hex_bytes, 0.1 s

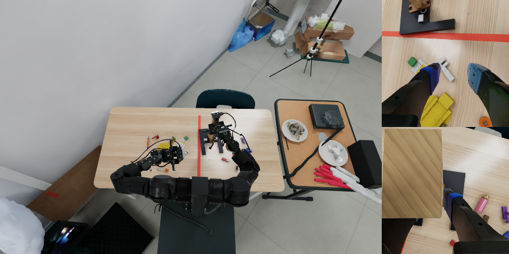R 129 1086 572, -15 75 64, 97 -2 24, 18. L -53 1155 415, 64 70 32, 11 32 -94, 30. Camera 1328, 0 89 46, 100 0 0

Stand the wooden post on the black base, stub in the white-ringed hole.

8087FE7FC800800800FFF800800800800800800AB7
